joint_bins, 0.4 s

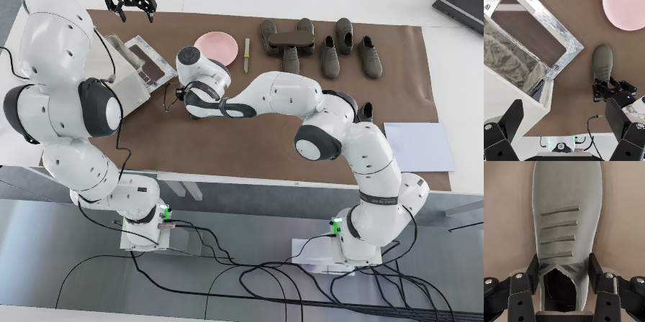R joints 47 48 14 -69 -16 125 61, 440 254 28, 11 11 -99, 8 -99 -10, 52. L joints -4 2 1 -90 -2 89 1, 555 409 332, -8 -3 -100, 0 -100 3, 88. Camera -180 20 1085, 33 2 -94, 6 -100 0

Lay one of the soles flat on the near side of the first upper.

125 121 129 126 130 124 125 251 128 128 128 128 128 128 128 255
